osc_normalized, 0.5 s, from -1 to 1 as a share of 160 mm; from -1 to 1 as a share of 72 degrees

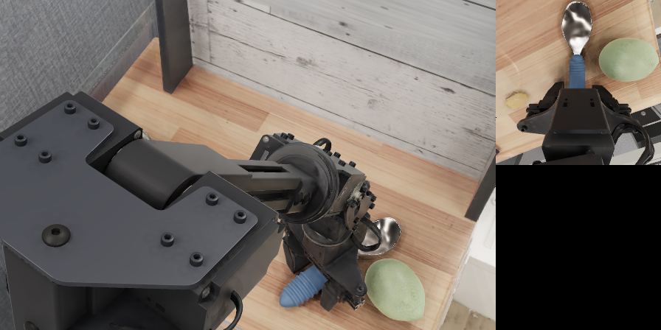R 267 -43 17, 1 -1 -100, -44 -90 1, 40. Camera -7 -115 606, 50 26 -83, 46 -89 0

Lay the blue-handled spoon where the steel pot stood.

[0.009, 0.005, 0.061, -0.001, -0.004, 0.007, 1.00]
